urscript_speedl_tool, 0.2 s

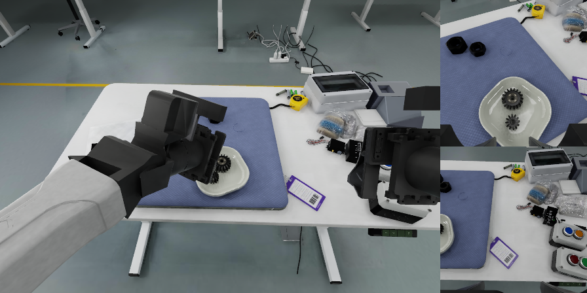R 260 325 192, 1 66 75, 100 0 -2, 74. L -41 400 278, 35 66 67, 89 0 -46, 42. Camera 548, -1 77 64, 100 1 0

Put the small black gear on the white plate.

halt
